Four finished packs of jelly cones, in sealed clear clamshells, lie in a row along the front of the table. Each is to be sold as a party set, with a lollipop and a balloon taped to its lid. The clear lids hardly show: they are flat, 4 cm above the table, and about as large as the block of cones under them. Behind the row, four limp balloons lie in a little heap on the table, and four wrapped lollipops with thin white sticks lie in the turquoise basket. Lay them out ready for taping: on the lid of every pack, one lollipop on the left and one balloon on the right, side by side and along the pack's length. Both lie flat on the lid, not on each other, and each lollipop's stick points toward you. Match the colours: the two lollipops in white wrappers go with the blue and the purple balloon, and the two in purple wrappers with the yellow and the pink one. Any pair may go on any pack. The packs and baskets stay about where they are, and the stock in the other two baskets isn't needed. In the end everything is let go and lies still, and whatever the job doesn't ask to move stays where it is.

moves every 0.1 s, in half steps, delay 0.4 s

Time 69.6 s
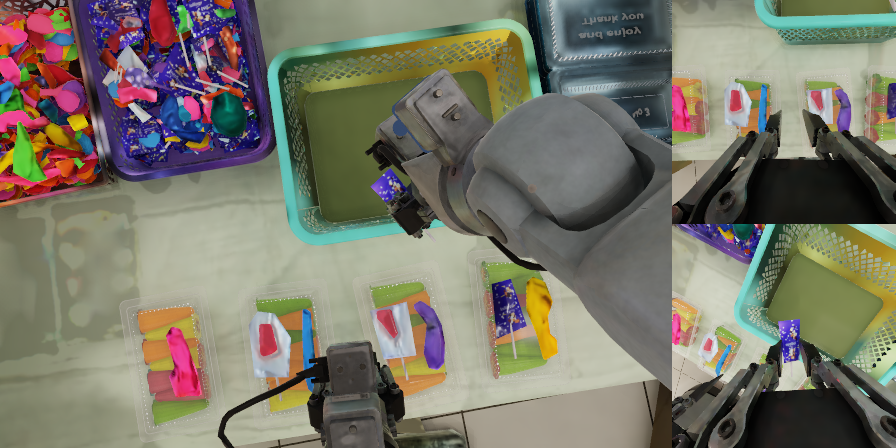C586 R515667266479598505574513566025e572530211 L501676226497592538599497514029e420575185

R459504465495506503490 L454494508
R462502468497504503490e521524512 L455494507497500500500e464506465
R453502463496510505490e531534516 L443492509e454506452
R433502446492512509490 L426492517
R457502464496506505490 L455494510
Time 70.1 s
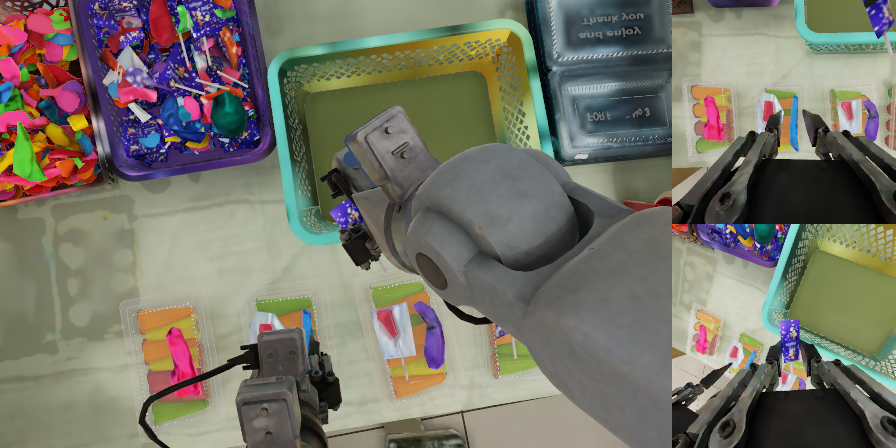C586 R504666258476597505579517558025e572532211 L487675228497593537599497515029e408571176

R463504469496506502490e517536514 L451492512498498499500
R453502463495510503490e523548519 L440492513
R433502449492512509490 L421492517
R457500464496506505490 L453494510e477504465
R460502464495506503490e527568517 L453494510e478508464
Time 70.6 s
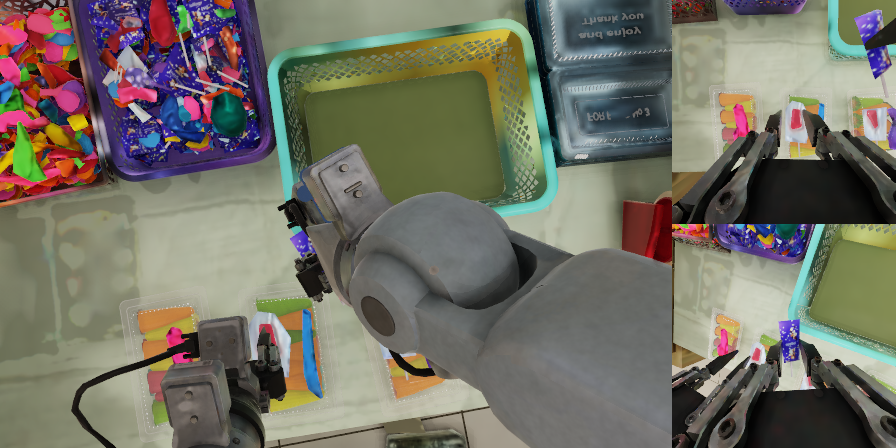C586 R493666251474596505583520551025e574536214 L474674230498593536599497514029e399571166

R450500463495510506490e530596520 L441494511498500499500
R433502449492510509490 L422492516
R455500463495506506490 L450492513
R457500464493506505490e499562507 L451492512
R451500465495510503490e495578506 L441494511498500499500
